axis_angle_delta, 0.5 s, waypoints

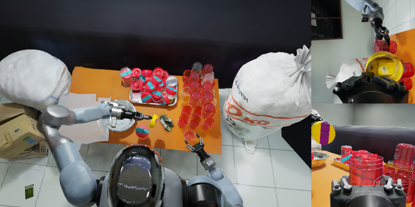R 365 -247 113, 85 52 -7, 52 -84 14, 72. L 417 -12 239, -7 -99 -10, 5 10 -99, 1. Camera 2 -43 1387, 41 2 -91, 5 -100 0

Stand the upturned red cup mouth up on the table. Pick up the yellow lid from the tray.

right position: -0.3 -0.2 -5.8; rotation: 0.87 0.49 0.04 8.2; gripper: 3.8
left position: -3.4 -6.3 0.6; rotation: -0.77 0.60 0.23 7.0; gripper: 0.0
